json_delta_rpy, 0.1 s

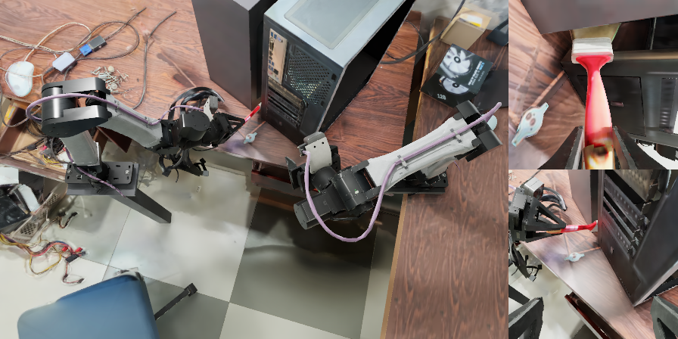R -5 -117 222, 77 39 -51, 46 -89 0, 74. L 141 50 87, 46 -78 -42, 8 -43 90, 19. Camera -287 -6 979, 30 1 -95, 1 -100 -1

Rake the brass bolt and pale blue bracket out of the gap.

{"right": {"grip": 0.84}, "left": {"position": {"x": -3.5, "y": 2.4, "z": 0.2}, "rotation": {"roll": -0.1, "pitch": 0.1, "yaw": 0.4}, "grip": 0.00}}
